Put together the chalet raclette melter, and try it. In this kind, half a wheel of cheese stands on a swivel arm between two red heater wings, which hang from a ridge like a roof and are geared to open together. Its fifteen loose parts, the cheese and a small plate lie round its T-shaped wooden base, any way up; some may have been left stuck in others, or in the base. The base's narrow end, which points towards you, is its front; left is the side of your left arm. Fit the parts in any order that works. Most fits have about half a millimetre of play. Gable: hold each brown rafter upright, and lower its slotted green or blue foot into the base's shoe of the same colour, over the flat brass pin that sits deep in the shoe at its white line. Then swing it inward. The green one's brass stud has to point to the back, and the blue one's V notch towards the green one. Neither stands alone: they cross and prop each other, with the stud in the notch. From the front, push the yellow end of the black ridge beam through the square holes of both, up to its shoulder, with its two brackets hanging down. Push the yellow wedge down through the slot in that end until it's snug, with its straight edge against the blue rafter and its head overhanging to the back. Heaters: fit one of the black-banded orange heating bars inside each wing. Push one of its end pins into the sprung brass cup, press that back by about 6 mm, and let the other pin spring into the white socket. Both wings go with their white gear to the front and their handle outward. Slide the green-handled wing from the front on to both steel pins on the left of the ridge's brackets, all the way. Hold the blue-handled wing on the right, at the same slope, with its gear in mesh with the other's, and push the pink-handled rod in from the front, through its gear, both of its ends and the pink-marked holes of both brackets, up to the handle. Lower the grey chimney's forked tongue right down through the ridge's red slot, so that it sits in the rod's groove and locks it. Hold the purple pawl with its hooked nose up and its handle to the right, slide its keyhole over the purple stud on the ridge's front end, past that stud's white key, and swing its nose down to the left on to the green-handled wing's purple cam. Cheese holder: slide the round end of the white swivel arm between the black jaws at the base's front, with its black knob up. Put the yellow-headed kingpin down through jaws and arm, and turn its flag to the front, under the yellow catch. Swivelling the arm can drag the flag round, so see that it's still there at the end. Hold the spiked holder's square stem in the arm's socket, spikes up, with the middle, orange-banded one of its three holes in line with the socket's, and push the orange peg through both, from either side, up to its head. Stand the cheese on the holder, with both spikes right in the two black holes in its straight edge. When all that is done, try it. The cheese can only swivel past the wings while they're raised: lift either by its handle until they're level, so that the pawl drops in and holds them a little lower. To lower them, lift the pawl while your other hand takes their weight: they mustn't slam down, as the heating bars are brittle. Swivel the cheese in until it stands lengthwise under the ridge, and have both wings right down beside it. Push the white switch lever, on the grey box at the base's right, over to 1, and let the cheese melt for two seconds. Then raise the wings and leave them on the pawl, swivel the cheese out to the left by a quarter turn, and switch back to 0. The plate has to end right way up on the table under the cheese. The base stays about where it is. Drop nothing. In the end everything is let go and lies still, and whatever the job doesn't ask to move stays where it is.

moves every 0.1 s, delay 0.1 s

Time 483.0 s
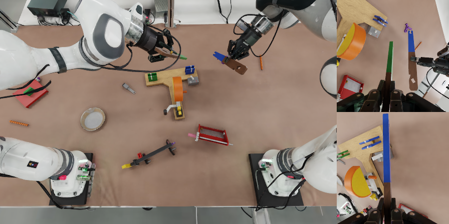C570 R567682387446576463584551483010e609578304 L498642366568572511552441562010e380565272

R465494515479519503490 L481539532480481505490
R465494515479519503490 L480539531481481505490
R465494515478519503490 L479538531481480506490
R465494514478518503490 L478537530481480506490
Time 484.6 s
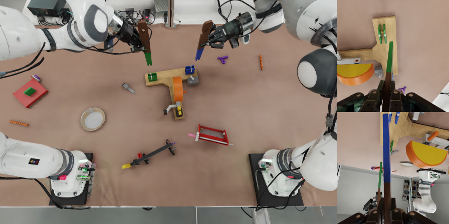C570 R532666402408531475531516406010e605586314 L465667395551585510488496599010e379569290

R478508504485513501490 L505520505500498503490
R479509503486512501490 L506515505500498503490
R483513500490508500490 L506514504501498503490
R488515498493505499490 L506514504501499503490
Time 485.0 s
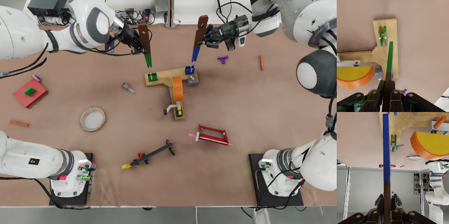C570 R528666404405526481521506402010e604587314 L465670395551586510487497599010e380569292

R491516498494504499490 L506514504501499503490
R492517499495504499490 L506514504500499503490
R492519500495503499490 L506514504500499503490
R491520500496503499490 L506514504500499503490
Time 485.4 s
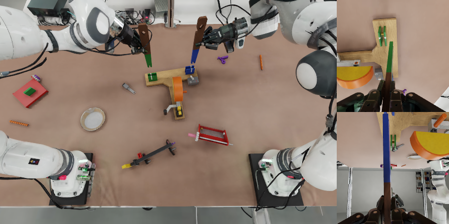C570 R527667404405525482519504402010e604587314 L465670395551586510487497599010e380569292

R491518500496502499490 L506514504500499503490
R491516500497502499490 L506514503500499503490
R492513500497502499490 L507513503
R492511501497502499490 L507510503
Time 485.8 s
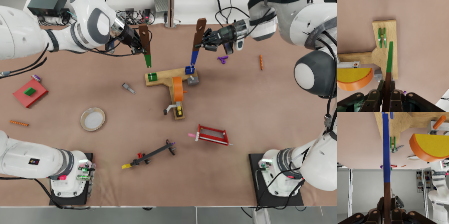C570 R527670403405525482519502402010e603588315 L465671396549586510486497599010e380570293

R492510501498502499490 L506507502
R492510501498502499490 L505505502
R492510501498502499490 L505504501
R492510501498502499490 L505504501
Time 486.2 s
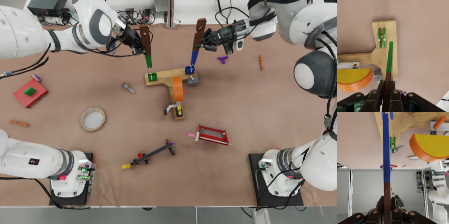C570 R527670403405525482519502402010e603588315 L465672396549586509486497599010e380570294

R492510501498502499490 L504504501
R493509500 L504504501
R494507499 L503503501
R497504499 L502502501
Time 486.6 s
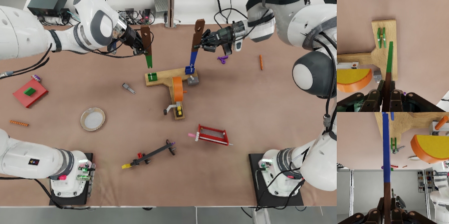C570 R526672404405526483518502402010e602588315 L466673396549587510486496599010e380570294

L501501501
hold
hold
hold
hold
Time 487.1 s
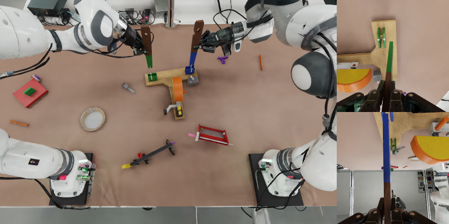C570 R525672404405526484517501402010e602588315 L466673396549587510486496599010e381570294

hold
R500502500 L500504500499500498490
R501504500 L499506500497500497490
R501505500 L499507500497500496490
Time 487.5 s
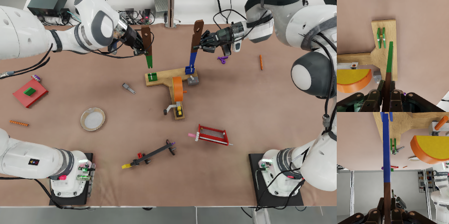C570 R525673404405526484517501401010e602589315 L466674396549587510486497599010e381570295

R502508499 L499505501497500496490
R502510499500500501490 L499502501498500496490
R502508500 L499498501499501496490
R502506500 L499497501499501496490
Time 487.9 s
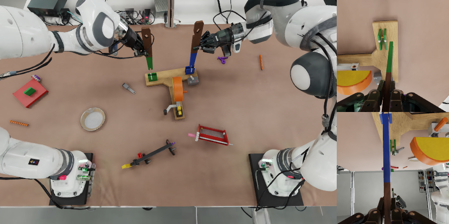C570 R525674404405526484517500401010e602589315 L466676396549587508485499599010e381571296

R502503500 L499496500499501496490
L499496500499501496490
L499497499499501497490
L499497499499501497490
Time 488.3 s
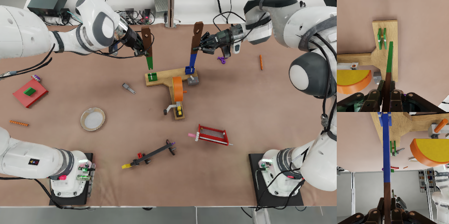C570 R525675404405526484516499401010e601589316 L466676396549587509485499599010e381571296

L499497499499501497490
L499497499499501497490
L499497499499501497490
L499497499499501497490
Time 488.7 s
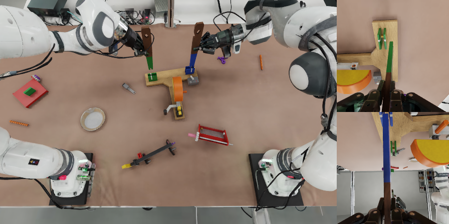C570 R526675404405525484517501401010e601590316 L467676397549587509485499599010e381571296

L498498499499501497490
L498498498
L499499497
L500499496
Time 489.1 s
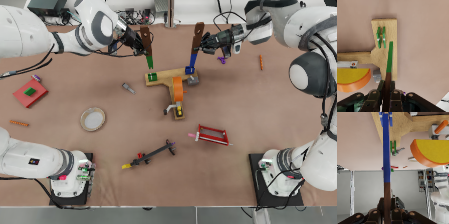C570 R526675404405525484517501401010e602590316 L466675397551585509485499599010e381571297

L500499496
L500499496
L500499496
L500499497
L500499498
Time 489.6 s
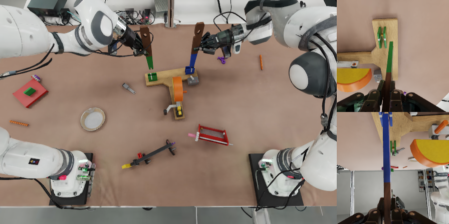C570 R526675404405525484517501401010e602590316 L466676397552585508485500599010e380571297

L500499498
hold
hold
hold
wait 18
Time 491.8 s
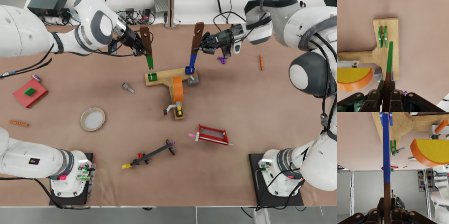C570 R526675404405525484517501401010e602590316 L466675396552585507486500599010e380571296

L499503496
L498505493
L498507490499500500490
L498507490
L498506491
L498506492499500500490
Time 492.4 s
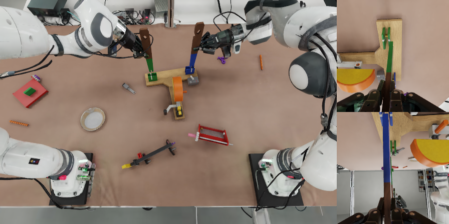C570 R526675404405525484517501401010e602590316 L466677394552585506486502599010e380571296

L497506492
L497506493
L498504495
L499502497
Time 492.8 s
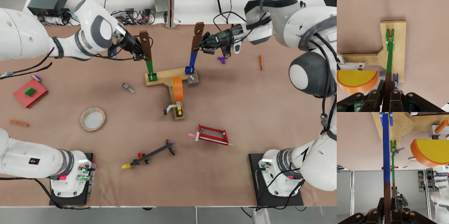C570 R526675404405525484517501401010e602590316 L466679391553585504486503599010e380571295

hold
hold
hold
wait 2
L499501502
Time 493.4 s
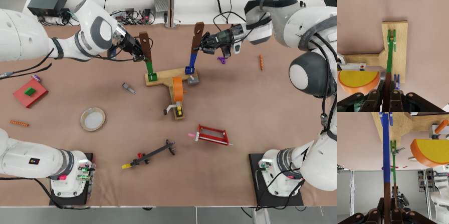C570 R526675404405525484517501401010e602590316 L465679391552585504486504599010e380570295

L500501502
hold
hold
hold
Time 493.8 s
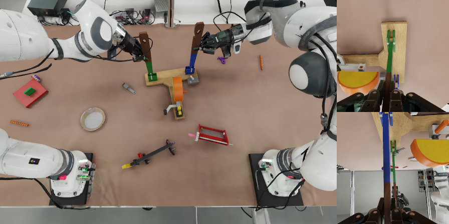C570 R526675404405525484517501401010e602590316 L465679391552585505486503599010e380570295

R500502499 L500501501
R500503499 L500503501
R500505499 L500504501
R500506500 L501506501
R500507500 L501507501
R500507500 L501508501
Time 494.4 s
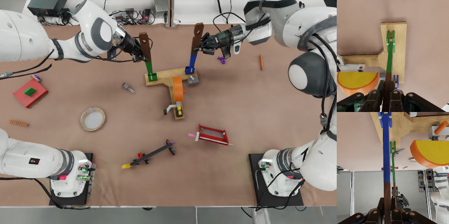C570 R526676403405525484517500401010e601590317 L465680391552585505486502599010e380570295

R500508500 L502510502
R500510500 L502511502
R500511499 L503513503
R500513499 L504514503
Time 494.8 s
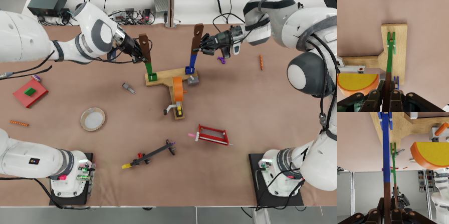C570 R526678404405525484517500401010e601591317 L464681390552585506486502599010e380570295

R500513499 L504515504
R499512499 L505516505
R499509499 L505514506
R499505499 L506511506
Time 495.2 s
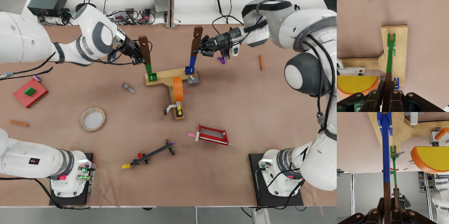C570 R526681404405526484517499401010e601592318 L464683390552585506486502599010e380570295

R500502498 L506509506
L506507505
L506507505
L506507505
L506507505
L506507505
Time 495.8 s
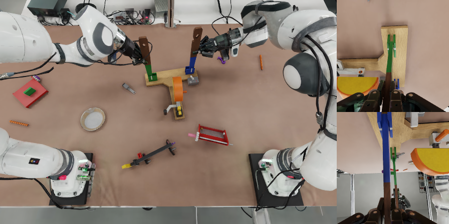C570 R526682404405526483517499401010e600593319 L464684390552585506486502599010e380571296

L506506505
L506504505
L505502505
L504499504
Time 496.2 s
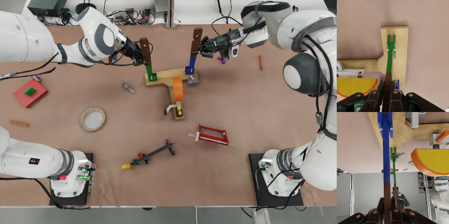C570 R526682404405526483517500401010e600593319 L465686390552585505486503599010e381572297

L502498503
L500497502
L500497502
L500497502
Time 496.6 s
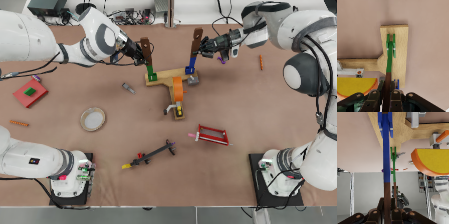C570 R526682404405525484517501401010e600593319 L465686391552585505486503599010e381572298

L500497502
L500497502
L500497502
L500497502
L500497502
L500497502
L500497502
L500497502
L500497502
R500500500 L499498502
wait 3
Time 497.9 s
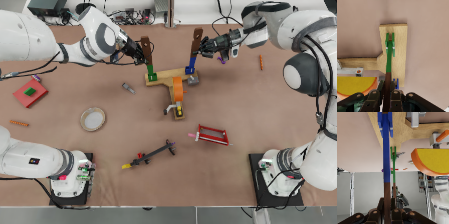C570 R526682404405525484517501401010e600593319 L466686391553585505486503599010e381572298

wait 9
R500502500 L499502499
R500504500 L499504499501500500490
R500505500 L499505499
R500507500 L499507499502500500490
R500509500 L499509499
R500511500 L499511499
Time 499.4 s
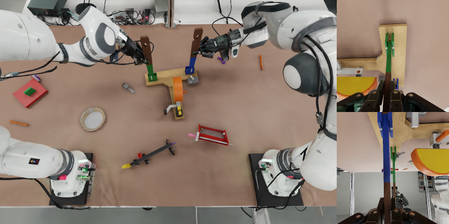C570 R526682404405525484517501401010e600593319 L466686391553585505486502599011e381572298

R500514500 L499514499
R500516500 L499517500
R500517500 L499520500
R499518501 L499523500
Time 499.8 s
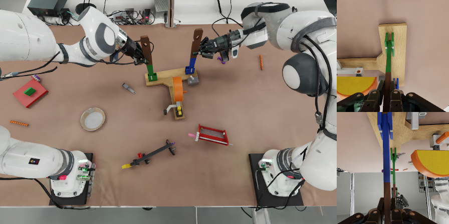C570 R526684403405525484517501401010e600594319 L466686391553585505487502599011e381572298

R499517501 L499525499
R500500500 L500500500500500500490
R500500500
hold
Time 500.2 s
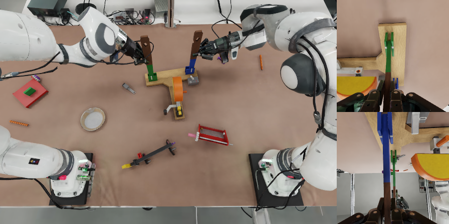C570 R526686403404525484517501401010e600594320 L466686391554584506486502599011e381572298

hold
L500501498500499501490
L499503497501499501490
L499503497
L499503497
L499503497
L499503497
L499503497
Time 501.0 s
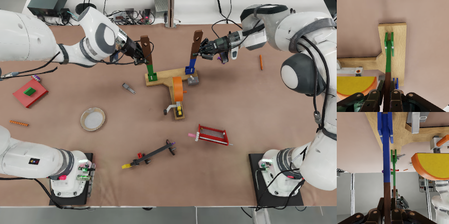C570 R526686404404525484517501401010e600594320 L466686391554584506486502599011e381572298

L499503497
L499503497
L499503497
L499503497
L499503497
L499503497
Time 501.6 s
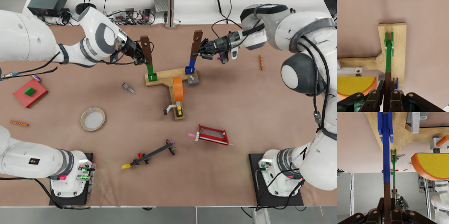C570 R526685403405525484517501401010e600595320 L466686391554584506486502599011e381572298

L499503497
L499504497
L499506497
L499507497502499500490
L499509497
L499511497
L499512497
L500513498
L500514499
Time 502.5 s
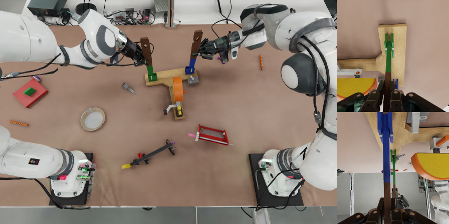C570 R526685403405525484517501401010e600595320 L465687391553584507486501599011e381572298

L501513499
L502514500
L502515500
L502516500
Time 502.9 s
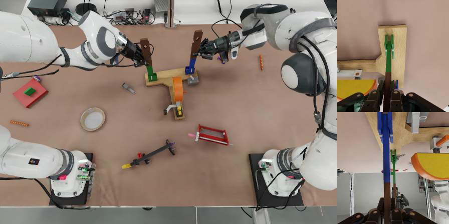C570 R526685403405525484517501401010e600595320 L465688391553584507486500599011e381572299

L502516500
L502517500
L502518500
L501517500
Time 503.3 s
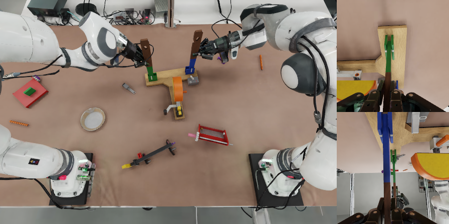C570 R526685403405525484517501401010e600595320 L465689391553584507486500599011e382573299

L501516500
L501515500
L501514500
L501513500
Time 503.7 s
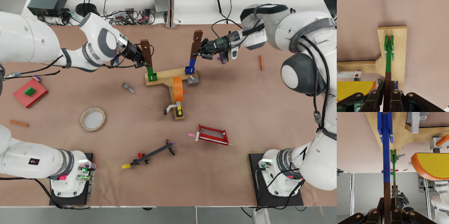C570 R526685403405525484517501401010e600595320 L465690391553584507486500599011e382573300

L501513500
L501513500
L501512500
L501509500
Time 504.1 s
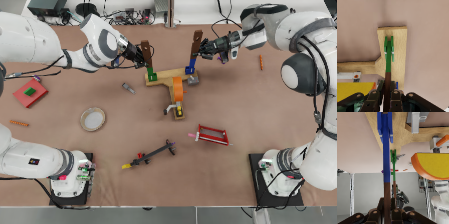C570 R526685403405525484517501401010e600595320 L465691391553584508486500599011e382573300

L501508500
L501507500
L501507500
R500502500 L501507500
R500504500 L501507500
R500505500 L501507500
R500507500 L501507500
R500509500 L501507500
R499510500 L501507500
R499511500 L501507500
R499513500 L501507500
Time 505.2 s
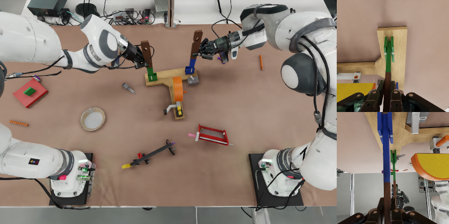C570 R526686404405525484517501401010e600595320 L465692391553584508486500599011e382573301

R499512500 L501507500
R499512500 L501507500
R499512500 L501507500
R499511500 L501507500
R499511500 L501507500
R499508501 L501507500
R499505501 L501507500
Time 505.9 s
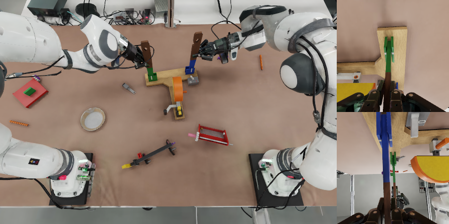C570 R526688403405526484517500401010e600595321 L465692391553584508486500599011e382573301

R499504501 L501507500
R499504501 L501507500
R499504501 L501507500
R499504501 L501507500
R499504501 L501507500
R499504501 L501507500
R499504501 L501507500
R499504501 L501507500
R499504501 L501507500
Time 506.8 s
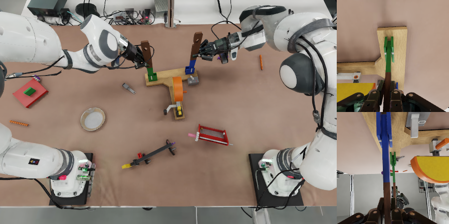C570 R526688403405525483517500401010e600595321 L465692391553584508486500599011e382573301

R499504501 L501507500
R495502501500500496490 L501504500
R491501501499500493490 L500501499500499500490
R487501501499500489490 L504501500500499504490
R484502500500500486490 L508501500500499507490
R483503498500500485490 L511501500500499510490
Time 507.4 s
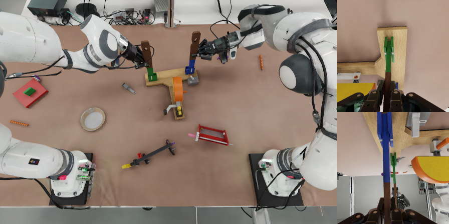C570 R525688404406528483518499402010e599595320 L466692391552585508486500599011e382573300

R483503499501501484490 L513502501499499511490
R483504499501501485490 L514502501499500512490
R484504499501501485490 L514503501499500512490
R485505499501501485490 L515503501498500512490
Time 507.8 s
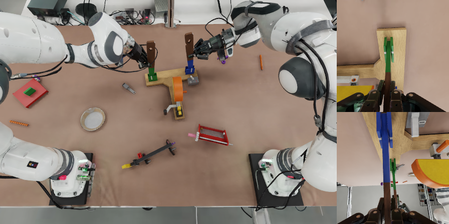C570 R520688403410540482518498402010e596593317 L469692391544590510484497599011e385574300

R485505499501501485490 L515504501497500512490
R486505499502502485490 L515504501496501513490
R486506499502502486490 L515505501496500513490
R487506499502502486490 L515505501496500514490
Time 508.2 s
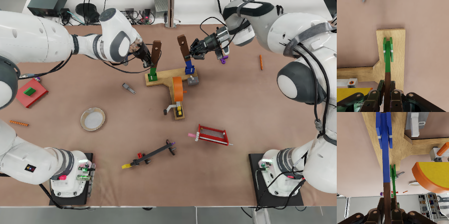C570 R516690402415551483518497402010e593592314 L472692392534594509484496599011e388575302

R488506500502502487490 L515506501496500514490
R489506500502501487490 L514506501496500513490
R490506500502501487490 L513506501497500512490
R492505500502502489490 L512506501497499512490
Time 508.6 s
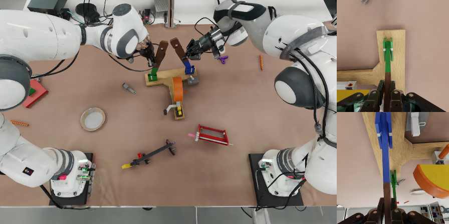C570 R511691401422560484518498402010e590592311 L476693392524597507485497599011e393578304

R494504501501502491490 L511507501497499512490
R497503501501502492490 L509506501497499510490
R498503500501502493490 L507506501497499508490
R498502500502502493490 L504505501497499507490
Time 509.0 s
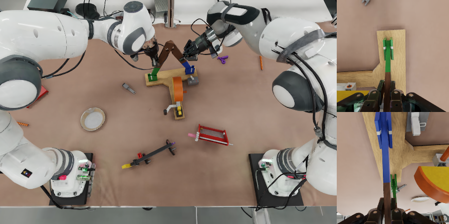C570 R509693401426566485518498402010e588592309 L479694393517598504486498599011e396581306

R498502500502501493490 L502504501498498506490
R500501500501501494490 L501504501498498506490
R501501500501501496490 L501503501498498506490
R501500500500502497490 L502504502498498507490
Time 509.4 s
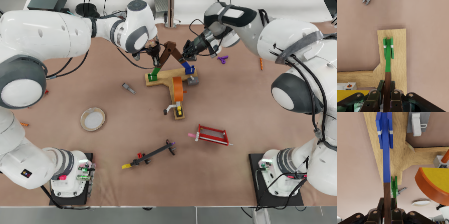C570 R508693401428569486518499402010e587592308 L480694393515599503486500599011e398583307

R501500500500502497490 L503504502498498508490
R501500500500502497490 L503504502498498509490
R501500500500502497490 L504504501499498509490
R500501500500502497490 L502503501499498508490
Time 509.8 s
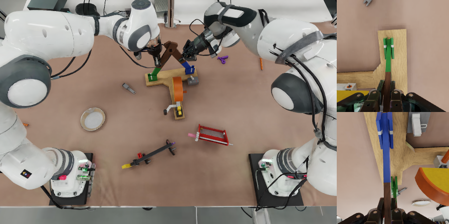C570 R508693401429569486518499402010e587592308 L481695393512599501487501599011e399584308

R500501499500502497490 L501503501499498506490
R500501499500502497490 L500502501500498505490
R500501499500501497490 L499502501500498505490
R500501499500501497490 L499502501500498505490
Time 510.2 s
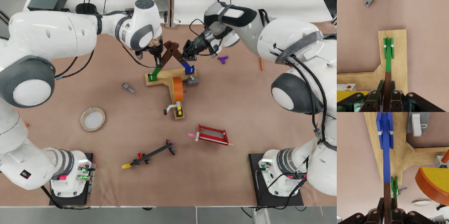C570 R508693401429569487518499402010e587592308 L481695393510600500487501599011e400585309

R500501499500501497490 L499502501500498505490
R500501499500501497490 L499502501500498505490
R500501499500501497490 L499502501500498505490
R500501499500501497490 L499502501500498505490
R500501499500501497490 L499502501500498504490
R500501499500501497490
R500501499500501497490
